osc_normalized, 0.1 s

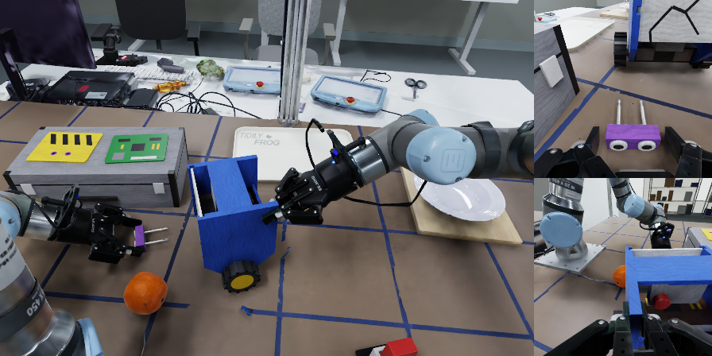R 406 35 179, -31 83 -46, 94 35 -1, 13. L 456 321 17, 31 -77 -56, -93 -37 1, 80. Camera -30 24 642, 76 3 -65, 7 -100 4

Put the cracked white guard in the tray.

[0.000, 0.000, 0.000, 0.000, 0.000, 0.000, 0.99, -0.003, 0.015, 0.065, 0.000, 0.000, 0.000, -0.83]
